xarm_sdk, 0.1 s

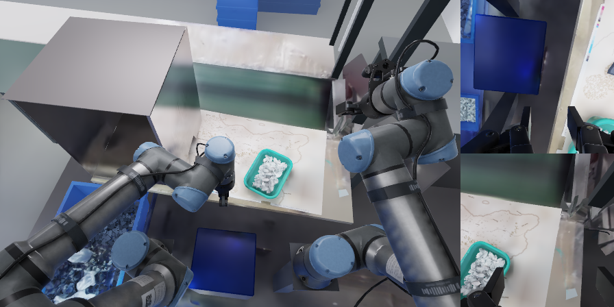R 375 -371 433, 48 -2 -88, -1 -100 1, 88. L 192 28 196, 0 0 -100, 100 5 0, 37. Camera -147 -7 1035, 52 2 -85, 3 -100 0
right.set_servo_cartesian([375.3, -370.9, 432.5, 179.1, -28.6, 0.1])
right.set_gripper_position(849)
left.set_servo_cartesian([192.1, 28.1, 195.8, -180.0, 0.1, 92.7])
left.set_gripper_position(362)

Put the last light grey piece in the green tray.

right.set_gripper_position(850)
left.set_servo_cartesian([133.7, 73.8, 188.6, -180.0, 0.1, 94.7])
left.set_gripper_position(360)
